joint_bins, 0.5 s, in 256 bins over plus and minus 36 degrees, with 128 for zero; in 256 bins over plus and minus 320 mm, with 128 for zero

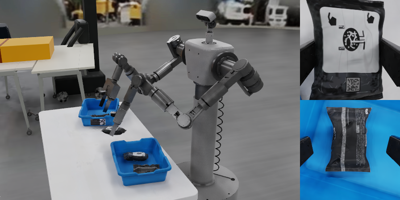R joints 152 -100 -96 -78 -5 116 9, 617 -200 90, 43 -1 -90, -2 -100 0, 94. L joints -138 -95 135 -87 -24 100 -22, 652 141 83, 36 -21 -91, -51 -86 -1, 66. Torso joints 86. Base. Camera 1123 1793 881, -36 -87 -34, -92 38 0

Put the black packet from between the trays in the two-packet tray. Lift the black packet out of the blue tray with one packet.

129 130 124 128 133 128 131 255 125 128 128 127 126 131 128 163 128 128 128 128
